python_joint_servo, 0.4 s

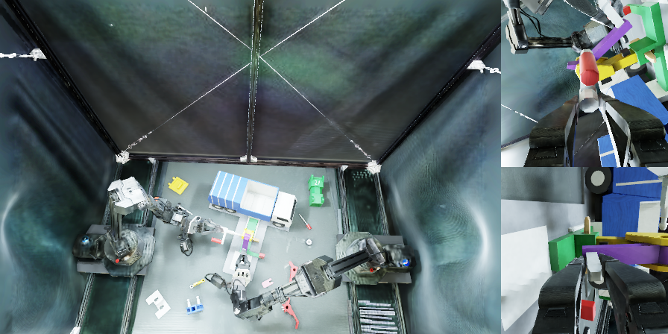R joints 23 51 -17 -62 97 46, -4 8 61, 95 2 -32, 32 -9 94, 12. L joints 36 21 63 50 -86 110, 68 94 131, -25 -97 -1, 40 -9 -91, 20. Camera -218 11 1257, 44 -2 -90, 3 -100 3
right.servo_j([0.405, 0.891, -0.299, -1.080, 1.695, 0.799])
right.gripper.move(0.012)
left.servo_j([0.624, 0.368, 1.095, 0.869, -1.495, 1.916])
left.gripper.move(0.020)

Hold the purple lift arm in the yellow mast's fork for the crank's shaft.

right.gripper.move(0.000)
left.servo_j([0.590, 0.371, 1.070, 0.838, -1.488, 1.910])
left.gripper.move(0.000)
